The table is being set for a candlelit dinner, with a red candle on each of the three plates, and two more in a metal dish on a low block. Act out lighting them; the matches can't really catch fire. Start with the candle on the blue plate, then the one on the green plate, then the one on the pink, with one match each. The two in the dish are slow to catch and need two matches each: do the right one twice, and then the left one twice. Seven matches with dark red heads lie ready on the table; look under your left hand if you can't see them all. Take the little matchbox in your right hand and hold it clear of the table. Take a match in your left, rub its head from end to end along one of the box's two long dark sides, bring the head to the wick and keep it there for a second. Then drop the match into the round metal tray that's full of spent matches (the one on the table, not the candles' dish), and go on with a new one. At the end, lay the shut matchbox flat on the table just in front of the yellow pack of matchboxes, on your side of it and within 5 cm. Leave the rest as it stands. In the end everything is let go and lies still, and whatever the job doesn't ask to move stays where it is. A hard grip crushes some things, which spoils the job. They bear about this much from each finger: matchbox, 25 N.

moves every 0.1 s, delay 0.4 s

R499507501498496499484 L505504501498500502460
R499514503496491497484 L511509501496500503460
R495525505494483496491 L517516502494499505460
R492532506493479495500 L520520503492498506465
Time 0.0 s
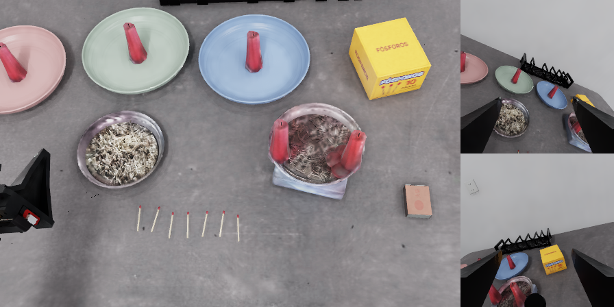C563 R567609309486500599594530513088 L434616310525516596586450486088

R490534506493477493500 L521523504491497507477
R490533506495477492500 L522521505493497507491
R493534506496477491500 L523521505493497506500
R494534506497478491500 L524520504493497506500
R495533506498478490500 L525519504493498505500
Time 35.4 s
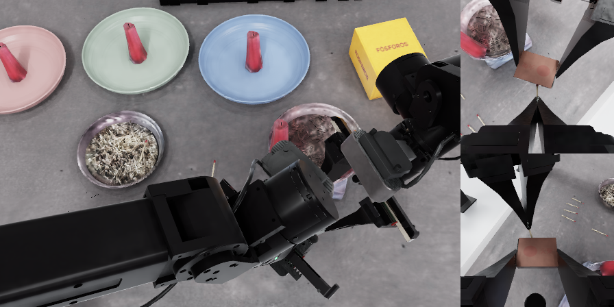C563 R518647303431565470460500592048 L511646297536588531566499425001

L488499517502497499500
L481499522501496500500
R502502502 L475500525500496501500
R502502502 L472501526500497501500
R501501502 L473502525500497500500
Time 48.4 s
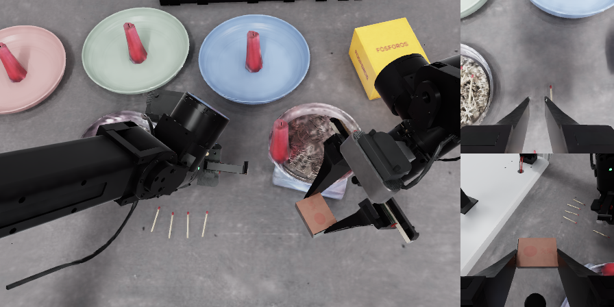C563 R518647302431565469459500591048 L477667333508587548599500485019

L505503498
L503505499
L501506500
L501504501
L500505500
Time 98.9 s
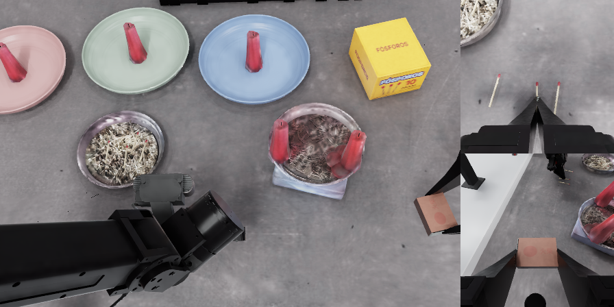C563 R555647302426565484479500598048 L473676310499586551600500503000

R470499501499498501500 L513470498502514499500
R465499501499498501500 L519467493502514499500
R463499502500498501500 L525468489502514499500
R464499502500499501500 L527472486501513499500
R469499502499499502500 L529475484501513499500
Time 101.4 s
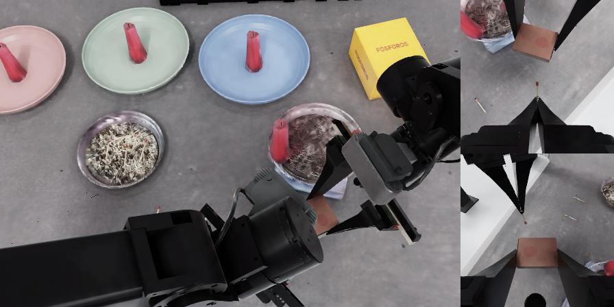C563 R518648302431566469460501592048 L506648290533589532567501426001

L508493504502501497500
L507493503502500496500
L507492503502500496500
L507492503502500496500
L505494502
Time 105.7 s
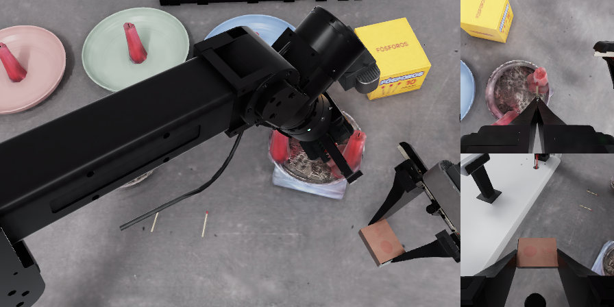C563 R537646292429563470461500592048 L526639327544587523544501410001

R505504499500499497500 L505510500
R505504500500499497500 L506510500
R505504500500499497500 L505508499
R504502500 L504506498
R502501500 L503504498
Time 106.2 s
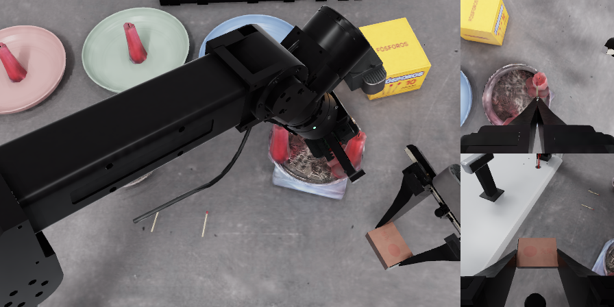C563 R539646291428563470460499592048 L528641328545587521541501409001

L503504498
L502505498
L502505497
L501504498
L501503498
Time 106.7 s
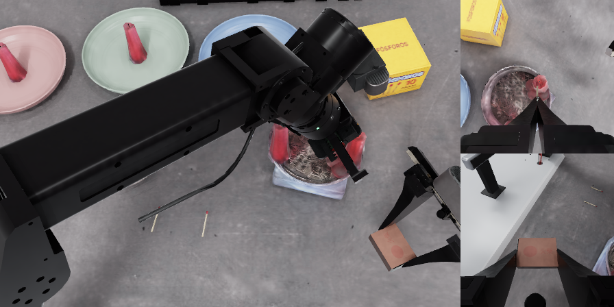C563 R540647291430564469460500591048 L529642328545587521540501409001

L500502499
hold
hold
hold
hold
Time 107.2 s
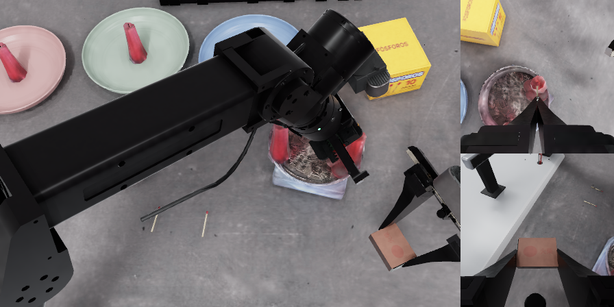C563 R540647291430565469460500591048 L529643328545587519540500408001

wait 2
L498496499
L496491498
L487489497
L479487496
L470493497
L466500497
L464503498
L465503498
L466503499
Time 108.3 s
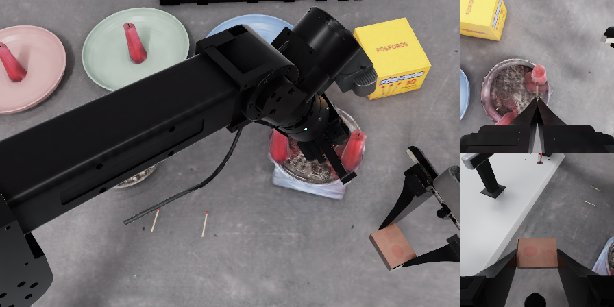C563 R540647291430565469460500591048 L524641326544588518540499409001

L467504499
L467505500
L467505500
L466505502
L466505503
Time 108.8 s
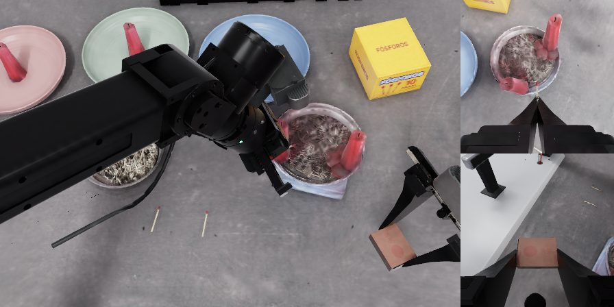C563 R540647291430565469460500591048 L506645325544588518541498409001

L466506504
L467506504
L467506506501498499500
L467506507502494499500
L467506509502490499500
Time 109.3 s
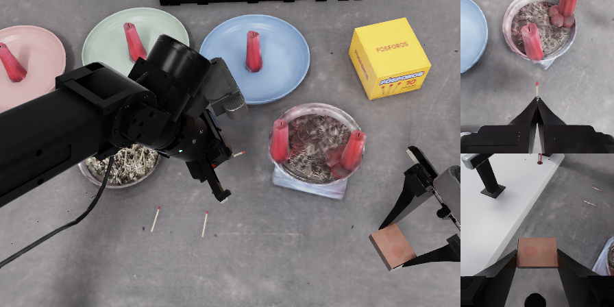C563 R540647291430565469460500591048 L489650325544588518541498409001

L467505510502487499500
L467505512501484500500
L466506512501483500500
L470506511502483500500
L474505510502483500500
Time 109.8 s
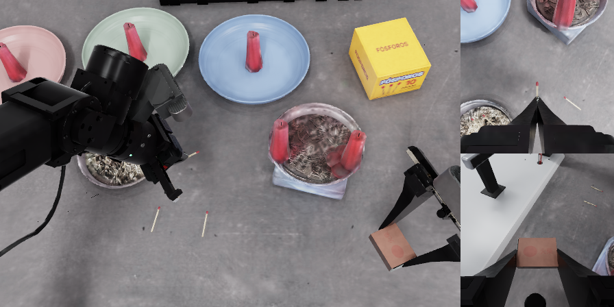C563 R540647291430565469460500591048 L472655328543588523550498413001

L479503510502483500500
L481503509501482500500
L484503507501482500500
L486502506502482500500
L489501505502482500500
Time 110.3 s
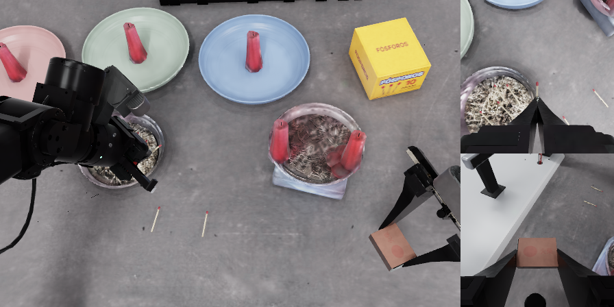C563 R540647291430565469460500591048 L458659333535588533571498429001

L490501506502481500500
L492502505501484500500
L492503504501487500500
L494504503501492500500
L496505502501496501500
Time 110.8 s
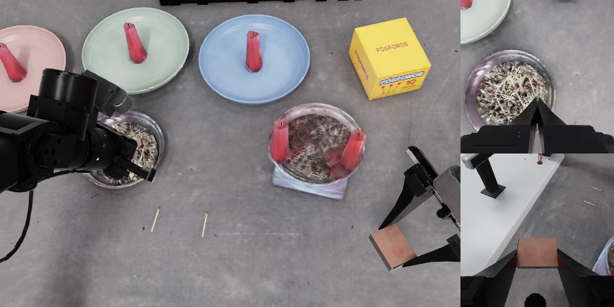C563 R540647291430565469460500591048 L452662335525588541587499451001

L498503502
L498503502
L498504502
L498504501
L498501501
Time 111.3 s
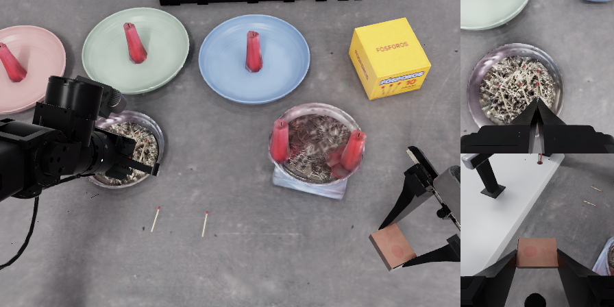C563 R540647291430565469460500591048 L450665336519588544593499463001

L498498502
L498498502
L498498501
L499498501
L499498501
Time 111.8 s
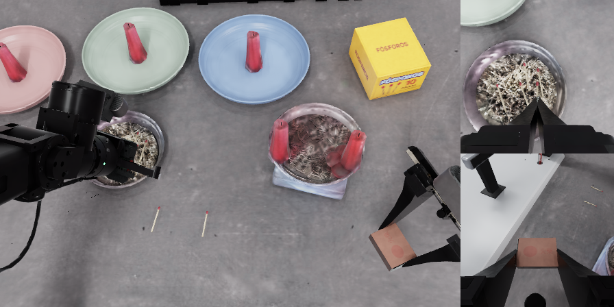C563 R540647291430565469460500591048 L450667336519588544593499463001

hold
hold
hold
hold
hold
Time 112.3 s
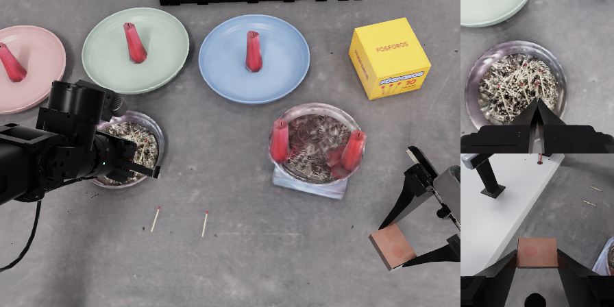C563 R540647291430565469460500591048 L450667336518587545593500464001

L500498500500500500520
L500497500500500500520
L502498495500499500514
L504499491
L507501483499498500500
L509502478499497500500
L511502473499497500500
L512502470499496500500
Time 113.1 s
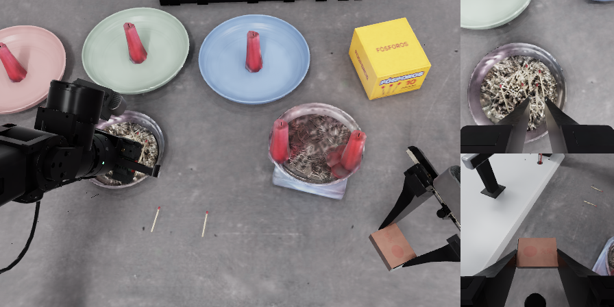C563 R540647291430565469460500591048 L450666336518587546593500464019

L510502472499496500500
L508503475499496500500
L506503479500496500500
L506503482500496501500
L504502486500496501500
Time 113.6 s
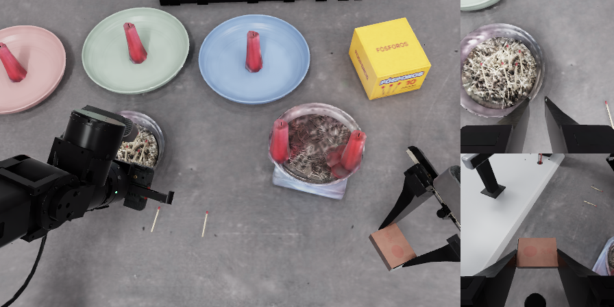C563 R540647291430565469460500591048 L455666324516587547595500467019

L503503487499496501500
L501504489499496501500
L501504490499496501500
L501505492500497501500
L501506493500497500500
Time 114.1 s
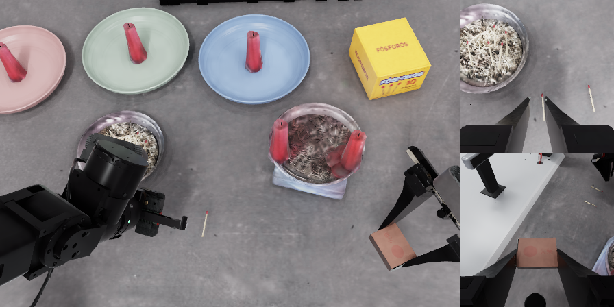C563 R540647291430565469460500591048 L459666316514587548596500472019

L500507495
L500507498
L500505499
L499506499
L499508500
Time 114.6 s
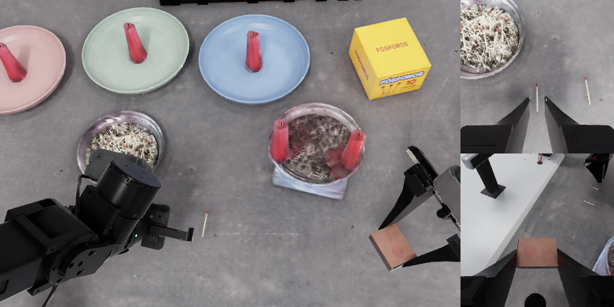C563 R540647291430565469460500591048 L460668312512587548597499476019

L499507500
L500503500
hold
L499501500
L498501500
